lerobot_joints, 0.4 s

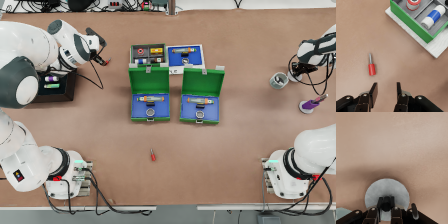R joints -19 22 -1 -131 -1 154 -6, 496 -700 30, -1 -2 -100, -19 -98 3, 17. L joints -53 16 37 -136 -47 158 66, 538 393 105, 21 -19 -96, -67 -74 0, 35. Camera -99 25 1034, 35 1 -94, 0 -100 -1
{"right_j1.pos": -18.6, "right_j2.pos": 22.3, "right_j3.pos": -0.5, "right_j4.pos": -131.3, "right_j5.pos": -1.3, "right_j6.pos": 153.9, "right_j7.pos": -6.3, "right_grip.pos": 19, "left_j1.pos": -53.5, "left_j2.pos": 15.8, "left_j3.pos": 37.4, "left_j4.pos": -136.3, "left_j5.pos": -46.6, "left_j6.pos": 158.4, "left_j7.pos": 66.1, "left_grip.pos": 39}

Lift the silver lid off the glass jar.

{"right_j1.pos": -19.9, "right_j2.pos": 23.3, "right_j3.pos": 0.7, "right_j4.pos": -130.5, "right_j5.pos": 0.7, "right_j6.pos": 154.2, "right_j7.pos": -8.6, "right_grip.pos": 0, "left_j1.pos": -44.8, "left_j2.pos": 30.0, "left_j3.pos": 31.3, "left_j4.pos": -124.0, "left_j5.pos": -52.9, "left_j6.pos": 156.7, "left_j7.pos": 63.6, "left_grip.pos": 40}
